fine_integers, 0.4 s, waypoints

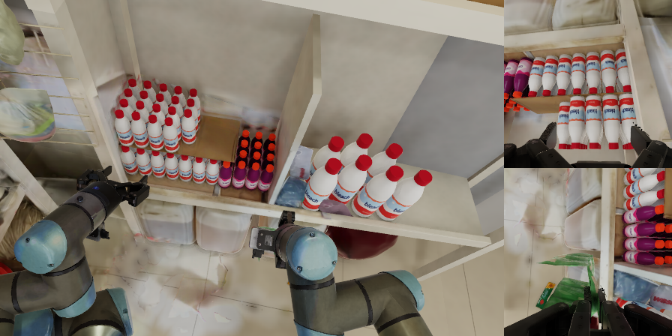R 342 -92 700, 43 8 -90, 89 14 44, 9. L 373 310 728, 84 1 -54, -1 100 0, 87. Camera 18 2 1469, 54 2 -84, 25 -96 13
34225,-9196,70001,18205,21407,5066,950,37304,31039,72829,-136,21402,73,8733

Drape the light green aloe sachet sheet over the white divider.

34810,-9853,83447,16943,20049,6980,0,37305,31040,72831,-136,21402,73,8737
